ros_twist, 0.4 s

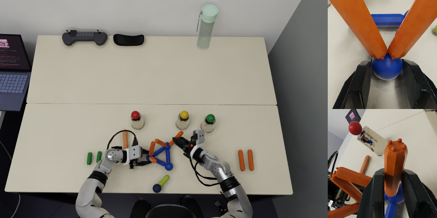R 343 -50 74, 66 70 -27, 36 -61 -70, 17. L 284 62 20, 5 -87 -48, -100 -5 -1, 34. Camera 39 2 1020, 42 -1 -91, -4 -100 -1

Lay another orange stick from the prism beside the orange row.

right_twist: {linear: {x: 0.000, y: 0.001, z: 0.000}, angular: {x: 0.00, y: 0.00, z: 0.00}}
right_gripper: {position: 0.000}
left_twist: {linear: {x: 0.000, y: 0.000, z: 0.000}, angular: {x: 0.00, y: 0.00, z: 0.00}}
left_gripper: {position: 0.000}
